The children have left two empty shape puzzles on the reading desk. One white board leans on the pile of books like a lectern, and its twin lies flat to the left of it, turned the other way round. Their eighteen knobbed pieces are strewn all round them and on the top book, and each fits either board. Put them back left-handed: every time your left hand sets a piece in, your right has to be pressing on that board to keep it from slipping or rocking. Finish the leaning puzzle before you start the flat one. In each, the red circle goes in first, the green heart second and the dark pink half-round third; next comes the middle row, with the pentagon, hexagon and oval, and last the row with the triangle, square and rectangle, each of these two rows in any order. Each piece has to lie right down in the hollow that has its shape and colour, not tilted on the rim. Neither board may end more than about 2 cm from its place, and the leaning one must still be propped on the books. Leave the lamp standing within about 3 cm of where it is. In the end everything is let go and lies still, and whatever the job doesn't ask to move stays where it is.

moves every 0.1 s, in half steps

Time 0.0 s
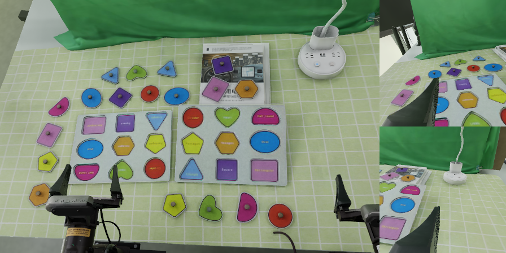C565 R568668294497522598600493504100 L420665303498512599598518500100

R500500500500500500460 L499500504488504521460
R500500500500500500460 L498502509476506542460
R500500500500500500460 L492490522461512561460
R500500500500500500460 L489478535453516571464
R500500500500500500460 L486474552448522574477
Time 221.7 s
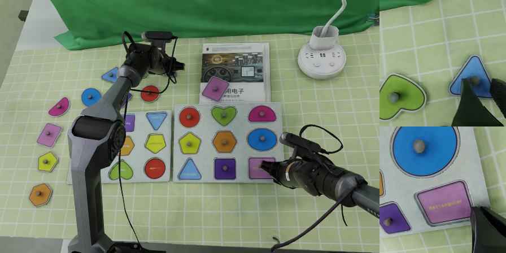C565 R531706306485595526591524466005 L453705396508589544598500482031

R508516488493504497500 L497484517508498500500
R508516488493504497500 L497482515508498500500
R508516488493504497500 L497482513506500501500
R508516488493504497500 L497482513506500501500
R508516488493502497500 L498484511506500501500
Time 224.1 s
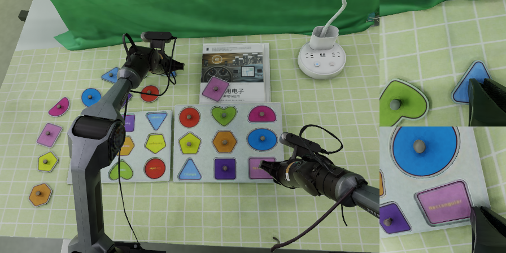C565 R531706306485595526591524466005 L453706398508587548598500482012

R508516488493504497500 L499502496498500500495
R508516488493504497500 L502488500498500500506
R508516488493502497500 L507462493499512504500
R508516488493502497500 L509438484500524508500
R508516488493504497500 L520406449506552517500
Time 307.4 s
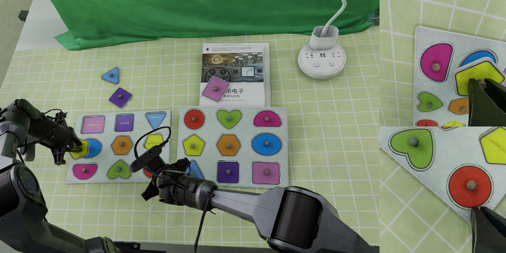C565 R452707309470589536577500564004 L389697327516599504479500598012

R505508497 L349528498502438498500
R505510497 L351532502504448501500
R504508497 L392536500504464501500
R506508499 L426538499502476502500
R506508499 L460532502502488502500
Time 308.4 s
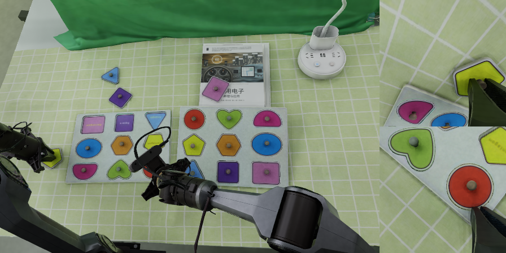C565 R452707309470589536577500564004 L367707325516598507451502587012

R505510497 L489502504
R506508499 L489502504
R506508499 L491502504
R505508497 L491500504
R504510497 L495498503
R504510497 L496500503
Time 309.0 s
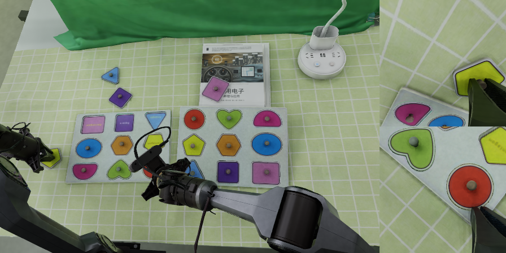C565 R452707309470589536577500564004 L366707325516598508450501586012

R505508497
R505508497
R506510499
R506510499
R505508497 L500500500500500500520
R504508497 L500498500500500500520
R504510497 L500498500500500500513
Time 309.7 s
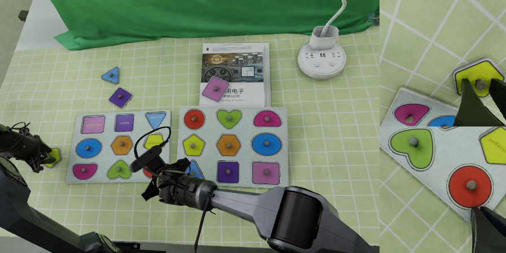C565 R452707309470589536577500564004 L366707325515598508450501586030

R505508497
R505508497
R506510499
R506510499
R505508497 L500488500
R505508497 L500476500
R504508497 L502450502504518507500
R506510499 L508428498507536513500
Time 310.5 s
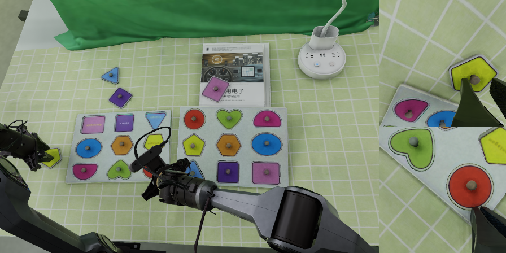C565 R452707309470589536577500564004 L365703326514599510452498588031

R506508499 L531422502511566522500
R505508497 L552424506514588530500
R504510497 L575442507513602532500
R505510497 L583460506511608533500
R505508497 L587476507508608531500
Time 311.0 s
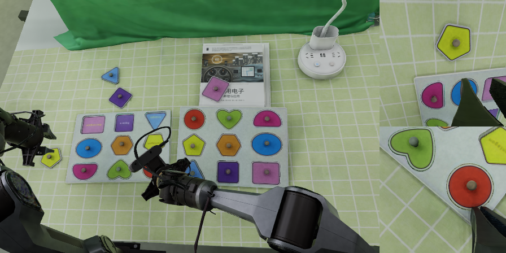C565 R452707309470589536577500564004 L377690328504599515513485598031

R505508497 L587482509506610531500
R505510497 L590490510506610529500
R505508497 L592496510504610528500
R505510497 L594504510503612526500
R506508499 L596510509503612526500
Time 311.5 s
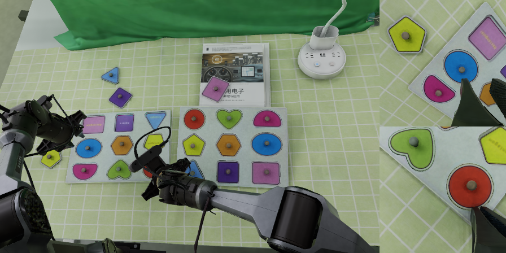C565 R452707309470589536577500564004 L396689331500598518579489560031

R506510499 L596520509501612524500
R505508497 L598526511501610524500
R504508497 L598542513498594519500
R504508497 L599558515494578511500
R506508499 L574568501489550506500
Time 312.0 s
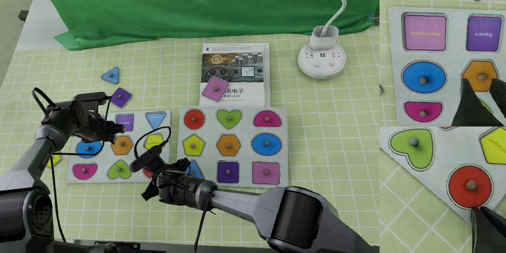C565 R452707309470589536577500564004 L415694334500598518600499501031

R505510497 L547570488488528502500
R505508497 L522546485492514502500
R505508497 L510526490495506503500
R506508499 L505510495
R506510499 L503508495
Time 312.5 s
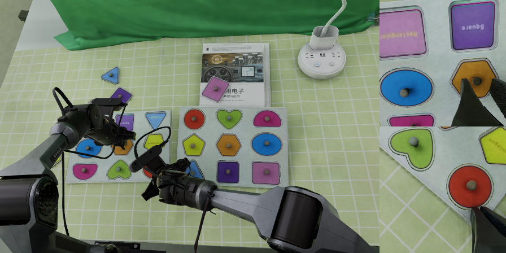C565 R452707309470589536577500564004 L420702333502599513599500490031

R505510497 L501506496
R504508497 L501506496
R505508497 L501504496
R505508497 L501504496
R505510497 L501504496
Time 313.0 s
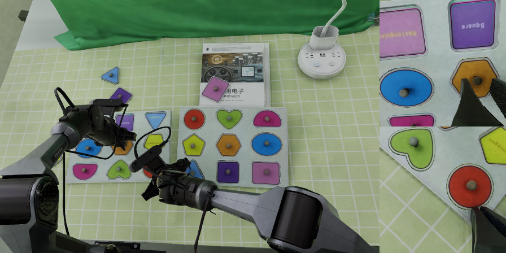C565 R452707309470589536577500564004 L420703332501599513599501489031

R505508497
R506508499
R506508499
R505510497
R505510497 L500510502500500500495
R505508497 L501520504500500500495
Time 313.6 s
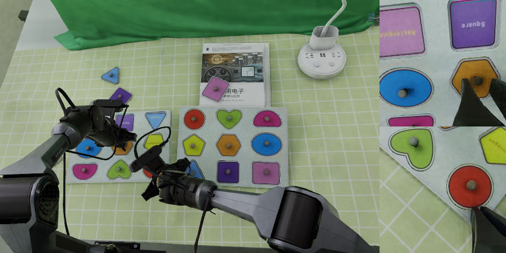C565 R452707309470589536577500564004 L421704332501599512599501489029

R505508497 L500524502500500500493
R505508497 L500522502500500500493
R505510497 L500512502500500500493
R506508499 L500504502500500500493
R506508499 L500500500500500500493
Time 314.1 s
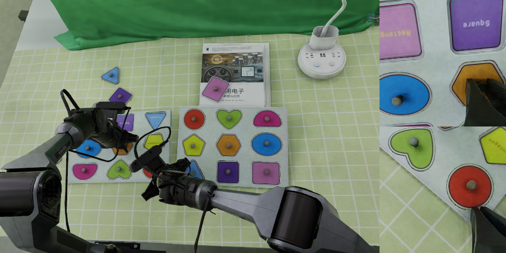C565 R452707309470589536577500564004 L421707332501599512599500489017

R505508497 L498500500500500500493
R504508497 L498500500500500500494
R505508497 L498500500500500500495
R506510499 L498494500500500500495
R506510499 L498486500500500500495
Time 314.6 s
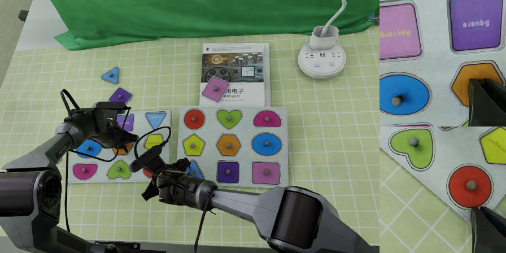C565 R452707309470589536577500564004 L421707332501599512599500489012

R505510497 L498472500500500500495
R504508497 L498460500500500500506
R505508497 L480450502496490499500
R505510497 L464448501490482500500
R505510497 L420458518489466498500
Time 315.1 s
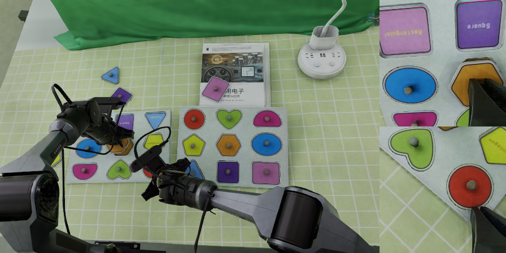C565 R452707309470589536577500564004 L419702333500600510600500491012

R506508499 L387470535494452499500
R506508499 L361486547496446499500
R505508497 L353496550498446498500
R504508497 L349502551500450498500
R504508497 L351504549500452498500
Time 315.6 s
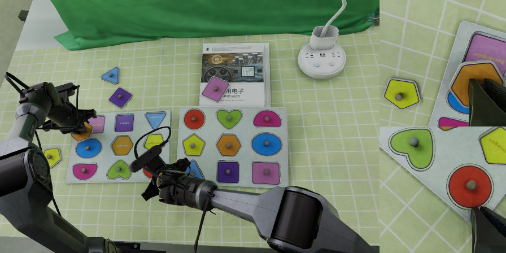C565 R452707309470589536577500564004 L388700343497600507596502528012

R505508497 L354508554506458501500
R505508497 L357510558513462503500
R506508499 L392518542511472502500
R506508499 L427522523508480500500
R505508497 L464520511506490499500
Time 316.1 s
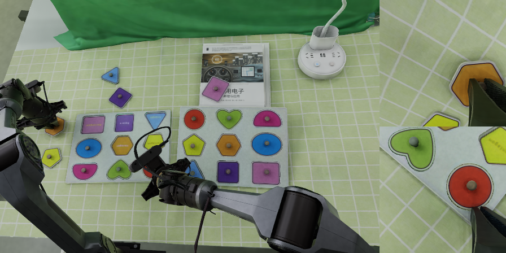C565 R452707309470589536577500564004 L365706350493599508588502547012

R505508497 L484516509506494499500
R504508497 L492504510
R506508499 L495496507
R506508499 L497496505
R505508497 L497496505
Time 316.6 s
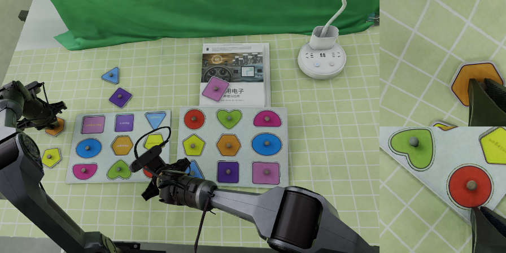C565 R452707309470589536577500564004 L364708351493599510588501548012

R504508497 L499496504
R505508497 L498496502
R505508497 L498496502
R505508497 L496496503
R506508499 L498496500
R506508499 L498496500
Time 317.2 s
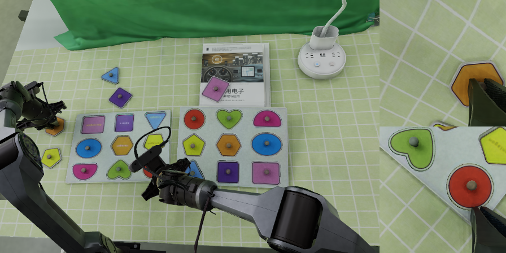C565 R452707309470589536577500564004 L364708352494599511587500549012

R506508499 L498496502
R504508497 L498496502
R504508497
R505508497
R505508497
R504508497
R505508497 L502500498498500500520
R506508499 L502500498498500500520
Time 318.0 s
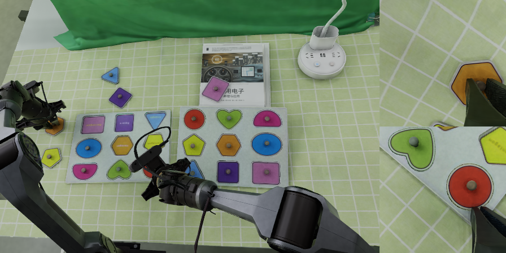C565 R452707309470589536577500564004 L364707352493599511587500549024

R506508499 L502500498498500500513
R506508499
R504508497
R505508497
R504508497
R505508497 L500488500
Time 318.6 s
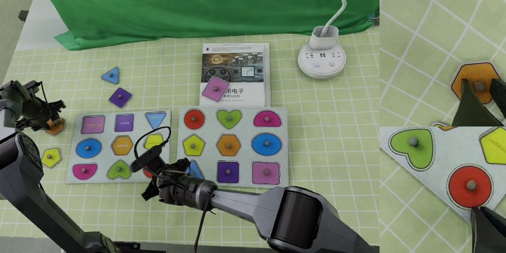C565 R452707309470589536577500564004 L364707352493599511587500550031

R505508497 L500476500
R506508499 L501444506507504505500
R506508499 L502416512516508509500
R505508497 L535398491528520515500
R504508497 L571398469533528520500
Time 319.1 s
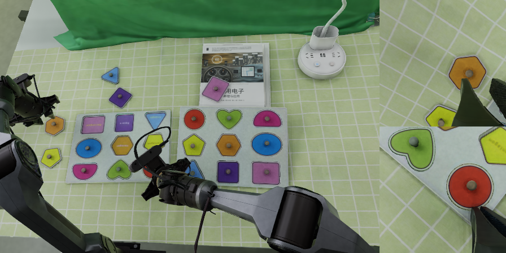C565 R452707309470589536577500564004 L366694350489598519589501546031

R505508497 L612442440528538517500
R506508499 L634482428521540512500
R506508499 L628536425507538503500
R505508497 L616570429495532497500
R504508497 L581580447491522494500
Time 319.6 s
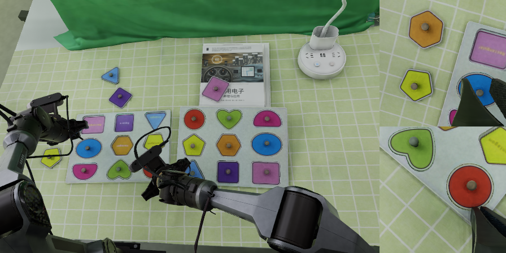C565 R452707309470589536577500564004 L390696335491596527597502523031

R504508497 L554576463491512494500
R506508499 L525546485495506497500
R506508499 L513526495
R505508497 L508512500
R505508497 L508510500
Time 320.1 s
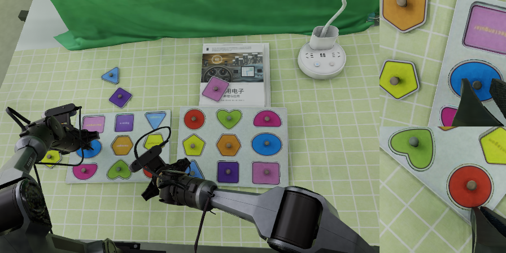C565 R452707309470589536577500564004 L394702332494597524598501521031

R504508497 L508510498
R505508497 L508510498
R505508497 L506508499
R506508499 L504504501
R506508499
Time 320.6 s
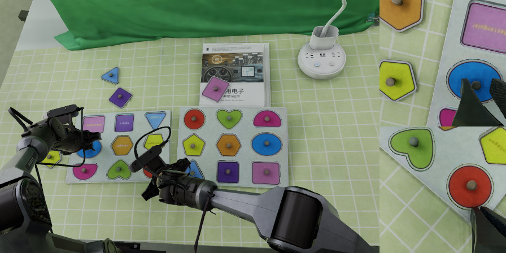C565 R452707309470589536577500564004 L395703331494597524598501520031

R505508497
R504508497
R505508497
R506508499 L499512496500500500495
R505508497 L501522494500500500495
R505508497 L501526494500500500493
R505508497 L500522498500500500493
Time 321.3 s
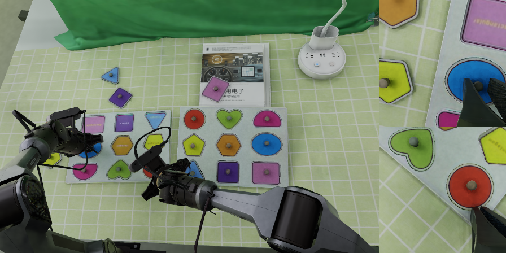C565 R452707309470589536577500564004 L395706331494597524598501519024

R506508499 L498512500500500500493
R506508499 L498504500500498500493
R505508497 L498502498500498500493
R505508497 L498502498500498500493
R504508497 L498502498500500500494
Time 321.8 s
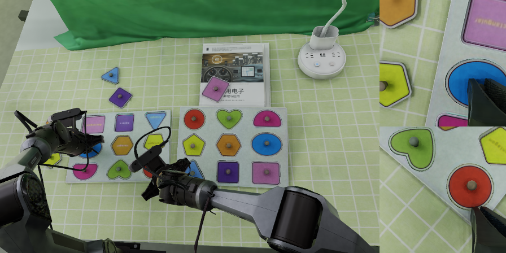C565 R452707309470589536577500564004 L395707331494597524598501519014

R505508497 L498502498498500500495
R505508497 L500494498498500500495
R506508499 L499486496498498500495
R506508499 L500472498498500500495
R505508497 L500460498500500500506
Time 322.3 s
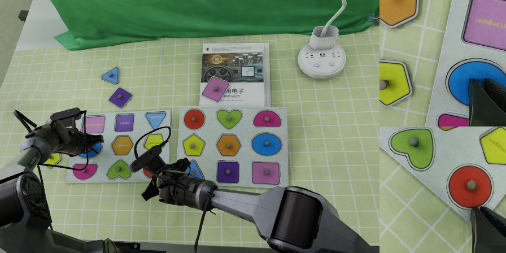C565 R452707309470589536577500564004 L395706331494597524598501519012

R504508497 L499452506493496497500
R505508497 L498452513485494497500
R505508497 L491460565487492497500
R505508497 L485474609489490498500
R506508499 L482490642494490501500
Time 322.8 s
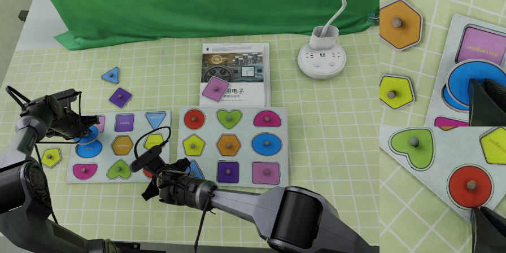C565 R452707309470589536577500564004 L394700343497599517597499524012

R506508499 L482498653498490502500
R506508499 L481504657507492505500
R505508497 L480506661516494507500
R505508497 L486514621514496507500
R504508497 L490522580509498504500
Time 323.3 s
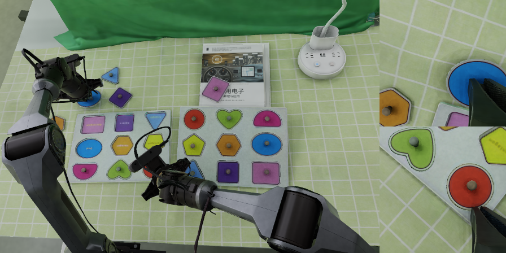C565 R452707309470589536577500564004 L391704373494597522596500528012

R505508497 L495520536
R505508497 L495514515
R505508497 L496500509
R506508499 L496494509
R506508499 L495494507
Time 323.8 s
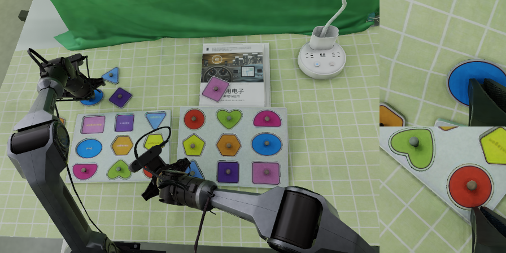C565 R452707309470589536577500564004 L390707376493597523596500528012

R505508497 L497494505
R505508497 L497494505
R505508497 L495494505
R505508497 L497494505
R505508497 L497494505
R505508497 L498496502
R506508499 L498496502
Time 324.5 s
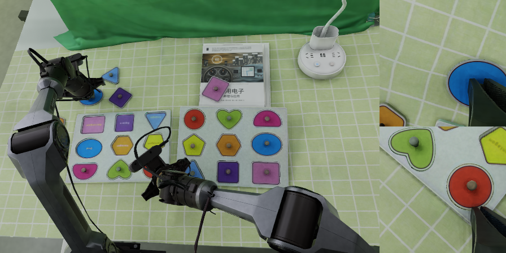C565 R452707309470589536577500564004 L390707376493597523596500529012

R506508499 L498496502
R505508497 L500496502
R505508497 L500496502
R505508497
R506508499
R506508499 L500498500500500500520
R505508497 L500498500500500500520
R505508497 L500498500500500500513
R505508497
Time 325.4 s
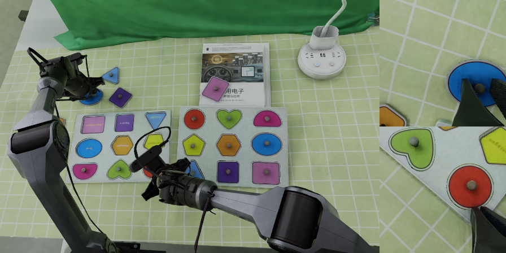C565 R452707309470589536577500564004 L390707376493597523596500529031

R505508497
R505508497
R506508499
R506508499 L500488500
R505508497 L500476498
R505508497 L502454487
R504508497 L503436475
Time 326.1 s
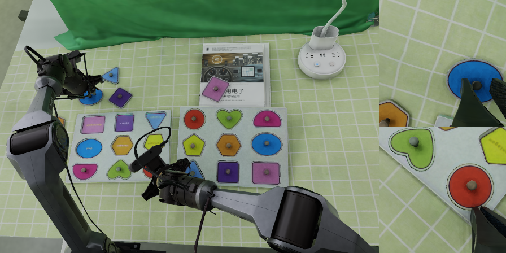C565 R452707309470589536577500564004 L390703376492597524596501529031

R505508497 L505438436494502499500
R506508499 L508452396489502498500
R506508499 L509480362483500495500
R505508497 L508498347478498494500
R505508497 L503510344478496494500
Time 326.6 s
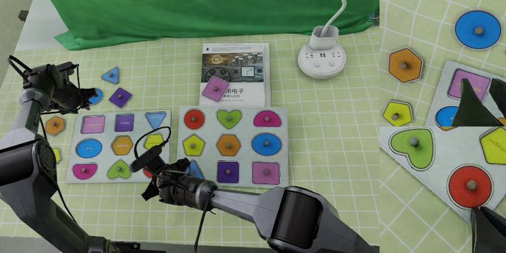C565 R452707309470589536577500564004 L392694354494599516596501529031

R505508497 L503514346480494492500
R505508497 L504520348482492491500
R505508497 L507524352484490491500
R506508499 L506530368486488493500
R506508499 L502536381491486494500
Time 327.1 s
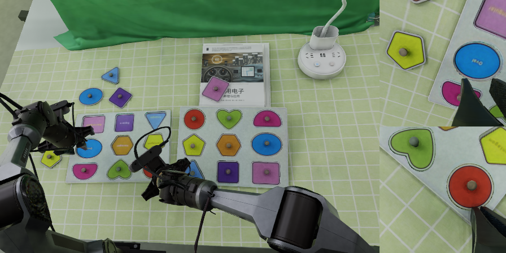C565 R452707309470589536577500564004 L393697324497600503594502534031

R506508499 L504542409491488496500
R504508497 L508546429491492494500
R505508497 L506532460493496495500
R504508497 L501518477
R505508497 L502508489
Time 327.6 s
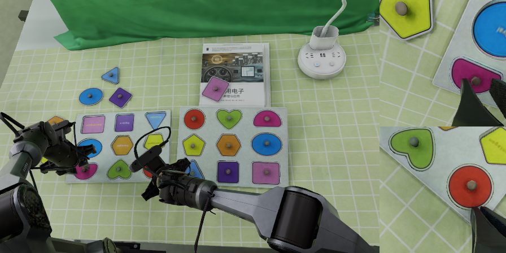C565 R452707309470589536577500564004 L394703314499600499593502538031

R505508497 L502506491
R505508497 L502506491
R506508499 L502506491
R506508499 L501504494
R505508497 L501502496
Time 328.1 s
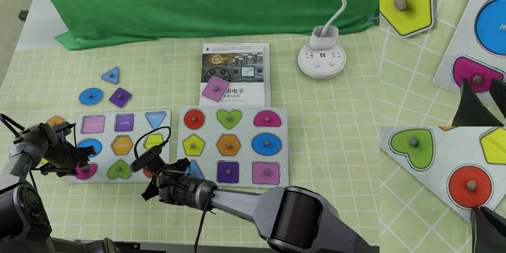C565 R452707309470589536577500564004 L394703313499600498593501538031

R505508497
R505508497
R505508497
R505508497
R506508499 L502514500500500500495
R506508499 L502528500498500500495
R505508497 L502530500498500498493
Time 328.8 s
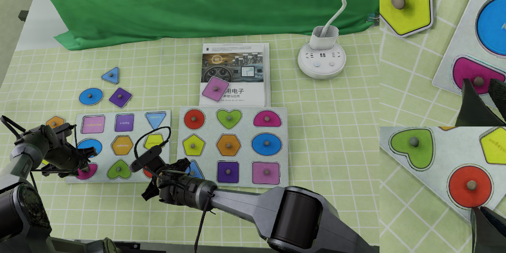C565 R452707309470589536577500564004 L394705313500600499592501538027

R505508497 L502530500496500499493
R505508497 L502520498498502498493
R505508497 L502512498498500498493
R505508497 L502508498498500500493
R506508499 L502508498496500501493
